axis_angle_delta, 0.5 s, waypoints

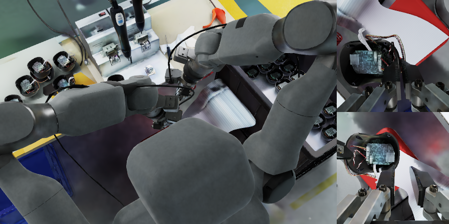R 399 -224 122, 18 21 -96, 77 -64 0, 22. L 346 -150 82, 5 -27 -96, -75 62 -21, 4. Camera -74 93 1089, 40 -24 -88, -51 -86 0

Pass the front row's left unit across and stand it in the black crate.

right position: 0.8 1.5 -1.6; rotation: 0.04 0.87 -0.49 0.3; gripper: 2.1
left position: 0.0 0.0 0.0; rotation: -0.76 -0.61 0.22 0.1; gripper: 0.0
